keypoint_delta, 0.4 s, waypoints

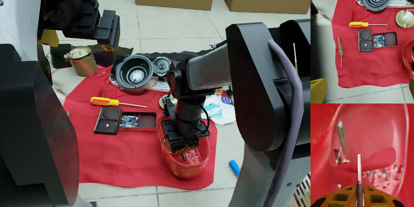R 80 511 414, -3 100 8, 96 0 26, 5. L -134 225 431, 3 87 50, 100 2 -9, 94. Camera 551, 2 66 76, 100 -3 0

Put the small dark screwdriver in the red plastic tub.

R501514495488500487517500495 L500500500500500500500500500
